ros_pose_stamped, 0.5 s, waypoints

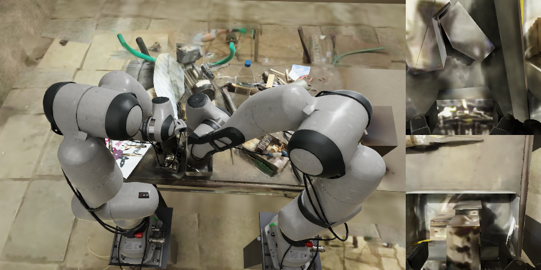R 319 77 118, 1 1 -100, -100 -3 -1, 89. L 298 203 21, -28 -6 -96, -23 -96 13, 70. Camera -197 24 1115, 50 3 -86, 5 -100 -1
right_pose: {position: {x: 0.3189, y: 0.0770, z: 0.1179}, orientation: {x: -0.717, y: 0.697, z: -0.002, w: 0.007}}
right_gripper: {position: 0.0892}
left_pose: {position: {x: 0.2977, y: 0.2027, z: 0.0213}, orientation: {x: 0.982, y: -0.125, z: -0.136, w: 0.050}}
left_gripper: {position: 0.0701}

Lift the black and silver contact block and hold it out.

right_pose: {position: {x: 0.3163, y: 0.0753, z: 0.1285}, orientation: {x: -0.717, y: 0.697, z: -0.003, w: 0.005}}
right_gripper: {position: 0.0887}
left_pose: {position: {x: 0.3018, y: 0.2039, z: 0.0658}, orientation: {x: 0.984, y: -0.107, z: -0.135, w: 0.051}}
left_gripper: {position: 0.0292}
